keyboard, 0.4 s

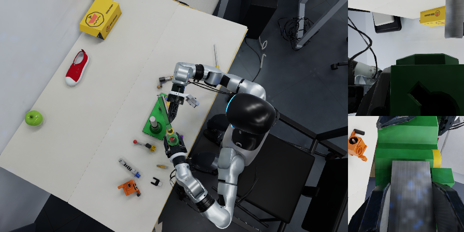R -12 874 203, -23 32 -92, 9 -93 -34, 32. L -9 921 143, -26 40 88, -96 2 -29, 42. Camera 1159, 0 97 24, 100 0 0

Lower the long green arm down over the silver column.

R> a1 f2 s2 z25 L> x41
